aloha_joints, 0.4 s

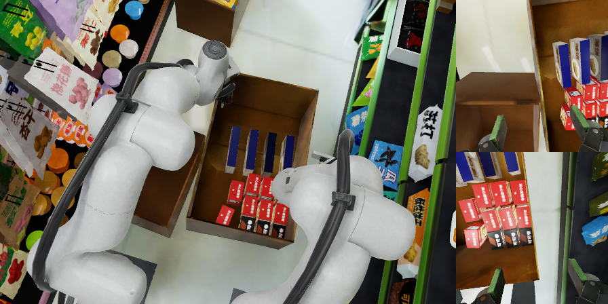R joints -4 29 -2 -146 11 175 -19, 416 -279 391, -1 0 -100, 7 -100 0, 88. L joints -5 50 -3 -98 4 148 -13, 648 127 392, -1 0 -100, 7 -100 0, 87. Camera 11 -3 1818, 32 1 -95, 28 -96 8
[-0.086, 0.866, -0.053, -1.716, 0.070, 2.579, -0.234, 0.99, -0.069, 0.513, -0.032, -2.555, 0.190, 3.061, -0.338, 1.00]

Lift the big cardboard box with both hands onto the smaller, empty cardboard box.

[-0.107, 1.005, -0.041, -1.576, 0.073, 2.578, -0.248, 0.99, -0.108, 0.645, 0.005, -2.505, 0.191, 3.149, -0.351, 1.00]
